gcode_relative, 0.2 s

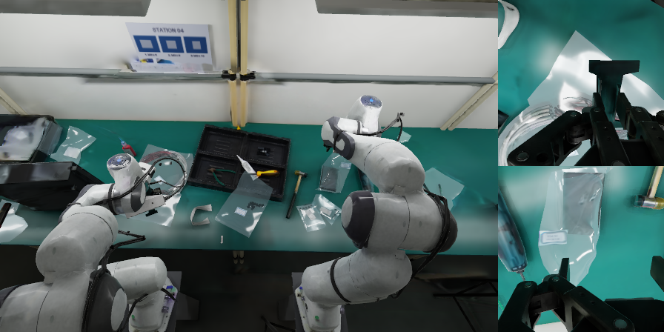R 540 -430 220, 8 -1 -100, 18 98 0, 83. L 312 362 151, 0 2 -100, -42 91 2, 20. Camera -99 -24 1189, 50 -2 -87, 0 -100 2

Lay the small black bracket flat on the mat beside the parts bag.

T1 G91 G1 X0.0 Y0.0 Z0.0 A0.0 B0.0 C0.0 S82.8
T2 G91 G1 X5.5 Y-28.4 Z-1.5 A-0.1 B-0.1 C-4.2 S0.1
